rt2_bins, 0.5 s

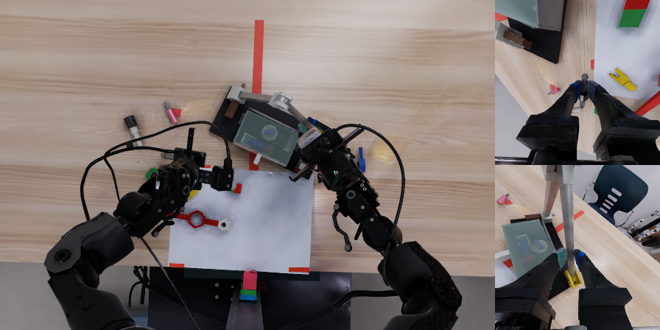R 387 -88 103, 75 45 -48, 61 -74 27, 12. L 306 131 44, 29 -10 -95, -95 10 -30, 10. Camera 222 20 1209, 7 0 -100, 4 -100 0

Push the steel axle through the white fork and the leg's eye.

0 128 128 128 128 128 128 255 123 113 170 108 89 74 255
